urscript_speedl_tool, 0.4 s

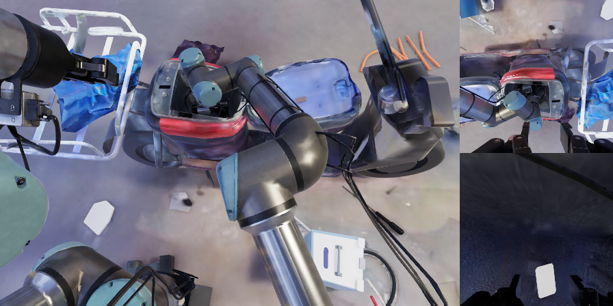R -139 917 583, 11 98 -13, -99 11 -1, 62. L -254 349 322, 10 87 48, -98 1 18, 40. Camera 1397, -8 90 43, 100 9 0

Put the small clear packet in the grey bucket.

speedl(in_tool([0.012, -0.011, -0.056, -0.02, 0.04, 0.03]), a=5) # right
rq_move(75) # right
speedl(in_tool([0.000, 0.000, 0.000, 0.00, 0.00, 0.00]), a=5) # left
rq_move(137) # left
